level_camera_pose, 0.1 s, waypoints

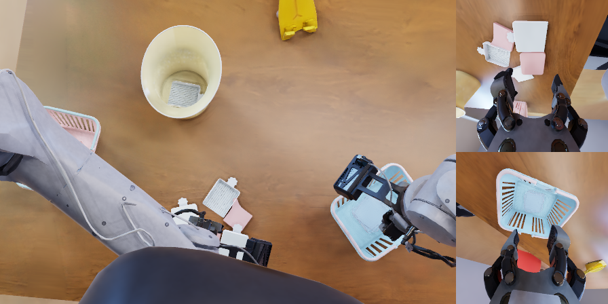R 289 929 65, 0 100 0, 61 0 80, 61. L -51 987 7, 3 99 11, -24 12 -96, 73. Camera 1055, 0 98 18, 100 0 0
R572732266500600500561500580061 L487747252503599511476512404073

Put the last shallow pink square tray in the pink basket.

R572732266500600499561501580061 L487747252503599512476512404074
